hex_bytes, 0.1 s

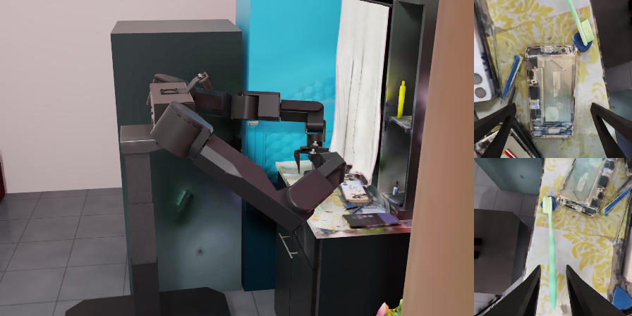R 260 745 1699, -14 85 51, 96 -1 27, 33. L 280 742 1892, -3 97 -26, -99 1 14, 99. Base. Camera 787, 0 34 94, 100 0 0

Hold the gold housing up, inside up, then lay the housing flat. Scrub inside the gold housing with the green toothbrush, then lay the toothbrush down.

7FD7FB807800800800A9D800800800800800800021800800800
